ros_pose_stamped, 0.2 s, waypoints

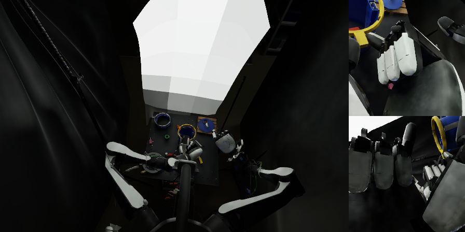R 462 -191 168, 48 53 -70, -31 -65 -70, 64, tips 36 117 70, 40 28 78, 22 74 4, 36 74 -10, 49 73 -28. L 419 -13 123, 77 29 -57, 27 -96 -12, 12, tips 25 -89 81, 24 -49 83, 23 -73 23, 40 -70 12, 57 -68 2. Camera -108 38 1168, 56 4 -83, 11 -99 3
right_pose: {position: {x: 0.4620, y: -0.1905, z: 0.1681}, orientation: {x: -0.890, y: 0.242, z: -0.174, w: 0.345}}
right_gripper: {position: 0.0641}
right_thumb: {thumb_x: 0.0362, thumb_y: 0.1167, thumb_z: 0.0702}
right_index: {index_x: 0.0403, index_y: 0.0282, index_z: 0.0775}
right_middle: {middle_x: 0.0222, middle_y: 0.0741, middle_z: 0.0040}
right_ring: {ring_x: 0.0363, ring_y: 0.0735, ring_z: -0.0105}
right_little: {little_x: 0.0487, little_y: 0.0729, little_z: -0.0279}
left_pose: {position: {x: 0.4192, y: -0.0130, z: 0.1225}, orientation: {x: -0.882, y: -0.094, z: -0.447, w: 0.115}}
left_gripper: {position: 0.0121}
left_thumb: {thumb_x: 0.0251, thumb_y: -0.0894, thumb_z: 0.0811}
left_index: {index_x: 0.0238, index_y: -0.0492, index_z: 0.0826}
left_middle: {middle_x: 0.0233, middle_y: -0.0727, middle_z: 0.0228}
left_ring: {ring_x: 0.0395, ring_y: -0.0701, ring_z: 0.0125}
left_little: {little_x: 0.0567, little_y: -0.0676, little_z: 0.0020}

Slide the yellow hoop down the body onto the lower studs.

right_pose: {position: {x: 0.4619, y: -0.1904, z: 0.1681}, orientation: {x: -0.890, y: 0.242, z: -0.174, w: 0.345}}
right_gripper: {position: 0.0702}
right_thumb: {thumb_x: 0.0364, thumb_y: 0.1160, thumb_z: 0.0702}
right_index: {index_x: 0.0404, index_y: 0.0289, index_z: 0.0774}
left_pose: {position: {x: 0.4150, y: -0.0126, z: 0.1265}, orientation: {x: -0.891, y: -0.102, z: -0.426, w: 0.116}}
left_gripper: {position: 0.0000}
left_index: {index_x: 0.0238, index_y: -0.0492, index_z: 0.0827}
